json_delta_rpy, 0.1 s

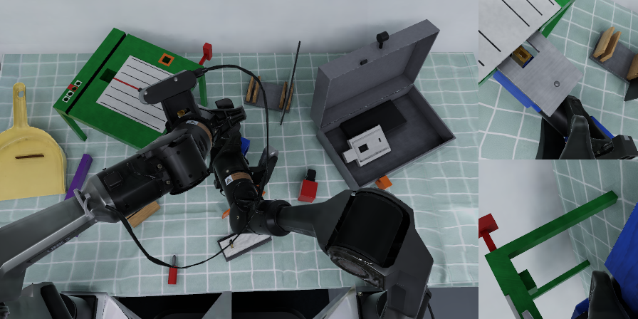R 349 20 93, 87 29 -40, -46 23 -86, 38. L 313 33 260, 65 -12 -75, 22 -92 34, 61. Camera 0 2 847, 37 -3 -93, -1 -100 3

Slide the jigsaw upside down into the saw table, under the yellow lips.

{"right": {"position": {"x": 0.2, "y": 3.9, "z": -0.5}, "grip": 0.00}}
